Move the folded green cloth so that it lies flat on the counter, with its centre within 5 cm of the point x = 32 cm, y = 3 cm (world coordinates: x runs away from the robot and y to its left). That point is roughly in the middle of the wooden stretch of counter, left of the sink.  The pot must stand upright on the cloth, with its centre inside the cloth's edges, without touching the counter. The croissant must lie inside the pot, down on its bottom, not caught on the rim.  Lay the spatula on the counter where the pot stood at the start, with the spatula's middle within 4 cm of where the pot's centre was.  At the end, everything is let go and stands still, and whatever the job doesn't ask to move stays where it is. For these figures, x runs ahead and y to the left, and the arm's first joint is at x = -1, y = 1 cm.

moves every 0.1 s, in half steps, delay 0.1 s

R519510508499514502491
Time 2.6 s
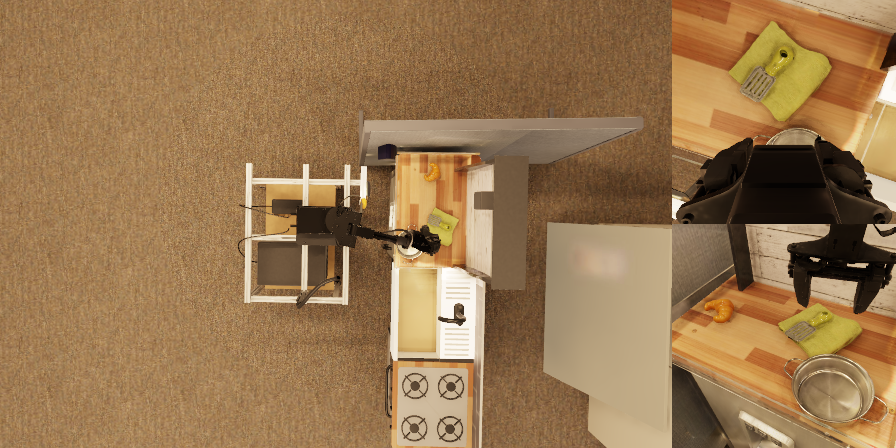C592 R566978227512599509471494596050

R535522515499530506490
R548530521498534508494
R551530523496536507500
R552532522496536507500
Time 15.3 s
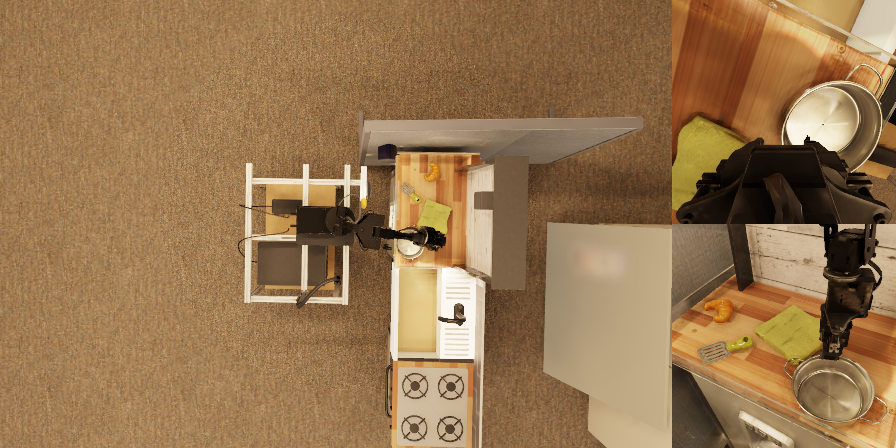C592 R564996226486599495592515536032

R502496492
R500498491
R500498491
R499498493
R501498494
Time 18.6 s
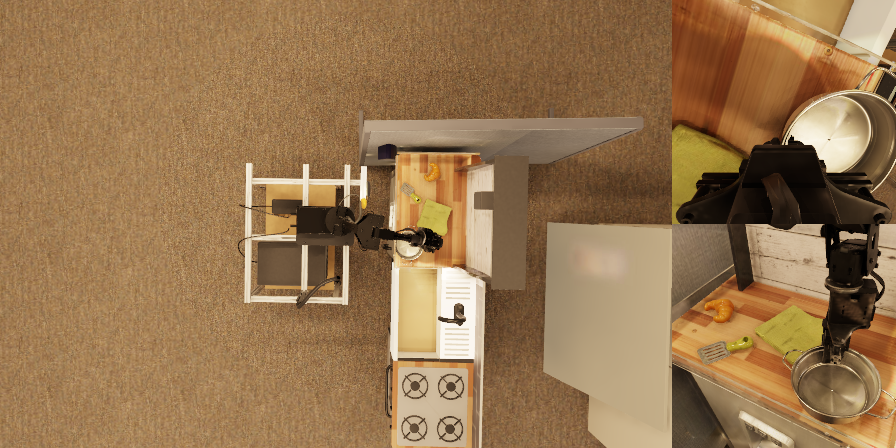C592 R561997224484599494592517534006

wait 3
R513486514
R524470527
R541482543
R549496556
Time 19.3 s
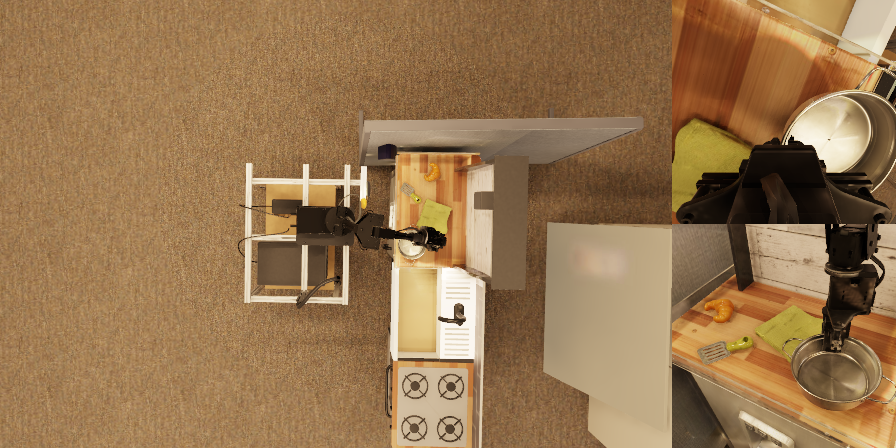C592 R566993227485599493593516534006

R552504560
R549512561
R550510559
R548510558
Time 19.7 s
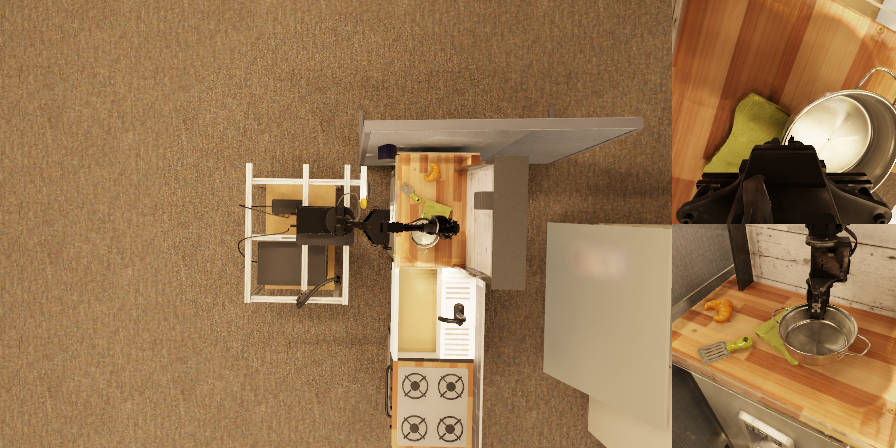C592 R576993238486599493593515535006

R527510538
R521516532
R522520530
R526520532
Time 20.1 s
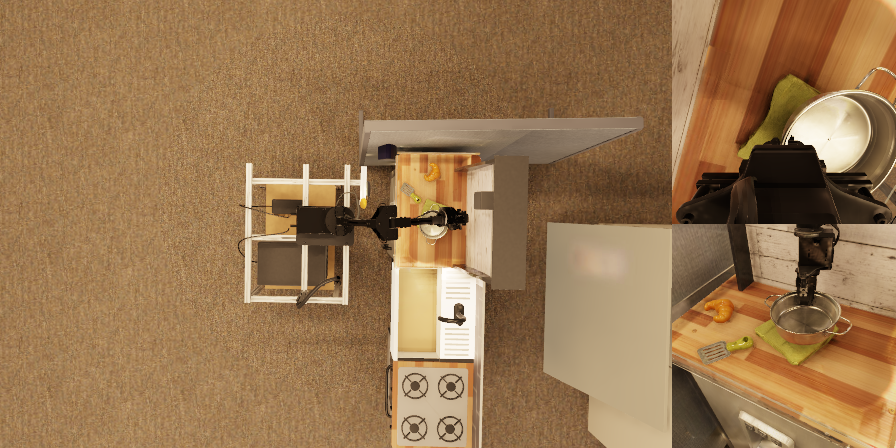C592 R583994244487599493593515535006

R517520527
R508522515
R500524509
R501522507
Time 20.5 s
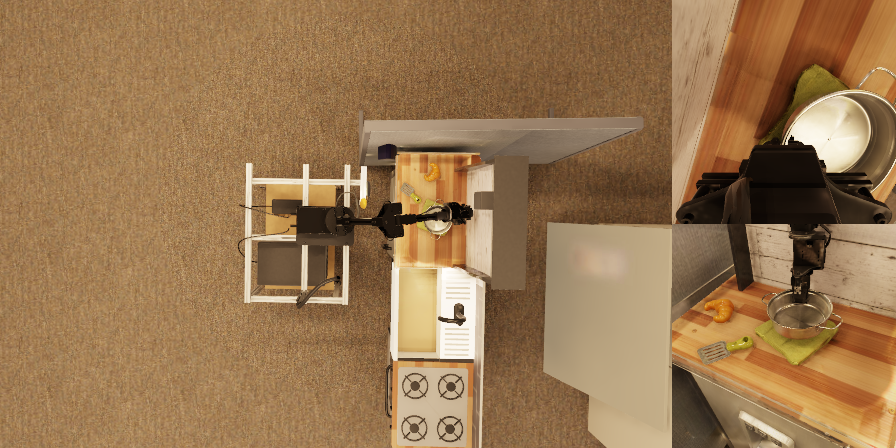C592 R585997247485599493592517536006

R501522507
R502522505
R502522505
R500522504
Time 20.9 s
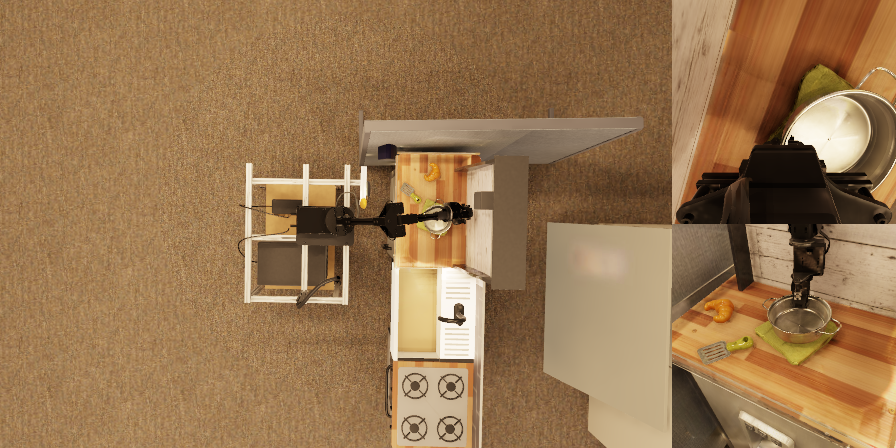C592 R585999247485599493592516536006

R500516504501502498518
R499510506503502499518
R497508505502502501513
R498510504
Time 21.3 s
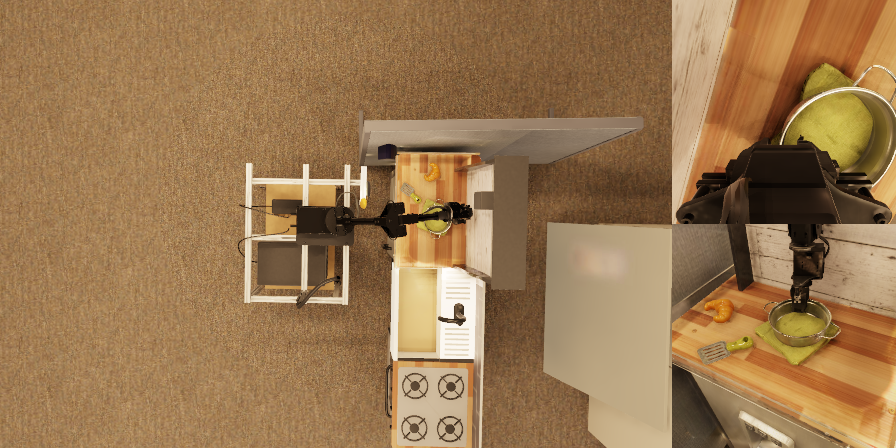C592 R585999247485599494592516535023

R498508504
R498508504
R498506504
R498506504
